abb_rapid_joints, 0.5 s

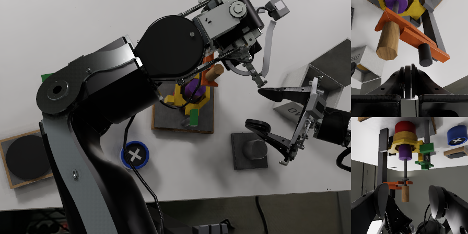R joints 7 52 -28 116 48 31 -30, 259 -90 197, 40 77 -49, -88 47 1, 64. L joints -62 -14 61 91 -60 2 80, 364 -34 221, 26 -39 -88, 84 54 1, 0. Camera 145 200 707, 17 -25 -95, -2 -97 25
T_ROB_R: MoveAbsJ [7.0,52.3,-27.5,116.3,48.4,30.5,-29.7], vmax, fine, tool0;
T_ROB_R: g_MoveTo 64.5;
T_ROB_L: MoveAbsJ [-62.1,-14.5,60.8,90.7,-59.8,2.0,80.2], vmax, fine, tool0;
T_ROB_L: g_MoveTo 0.0;

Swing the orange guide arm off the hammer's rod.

T_ROB_R: g_MoveTo 64.9;
T_ROB_L: MoveAbsJ [-63.9,-24.5,64.9,94.3,-64.8,3.2,74.9], vmax, fine, tool0;
